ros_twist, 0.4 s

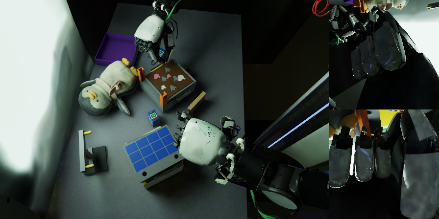R 467 -105 98, -55 70 -46, -78 -63 -3, 0, tips 42 85 63, 44 60 68, 24 75 5, 38 73 -10, 51 70 -25. L 360 150 169, -16 -94 -29, 99 -15 -3, 81, tips 31 -122 78, 32 -15 82, 22 -73 12, 37 -72 -1, 51 -71 -14. Camera 461 380 678, 1 -46 -89, -100 -2 0

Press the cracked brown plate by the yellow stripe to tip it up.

right_twist: {linear: {x: 0.029, y: 0.027, z: -0.004}, angular: {x: -0.09, y: 0.01, z: 0.03}}
right_gripper: {position: 0.000}
right_thumb: {thumb_x: 0.000, thumb_y: 0.000, thumb_z: 0.000}
right_index: {index_x: 0.000, index_y: 0.000, index_z: 0.000}
right_middle: {middle_x: 0.000, middle_y: 0.000, middle_z: 0.000}
right_ring: {ring_x: 0.000, ring_y: 0.000, ring_z: 0.000}
right_little: {little_x: 0.000, little_y: 0.000, little_z: 0.000}
left_twist: {linear: {x: -0.001, y: -0.063, z: 0.015}, angular: {x: -0.30, y: 0.61, z: 0.12}}
left_gripper: {position: 0.068}
left_thumb: {thumb_x: 0.002, thumb_y: 0.010, thumb_z: 0.000}
left_index: {index_x: 0.003, index_y: -0.010, index_z: 0.000}
left_middle: {middle_x: 0.000, middle_y: 0.000, middle_z: 0.000}
left_ring: {ring_x: 0.000, ring_y: 0.000, ring_z: 0.000}
left_little: {little_x: 0.000, little_y: 0.000, little_z: 0.000}
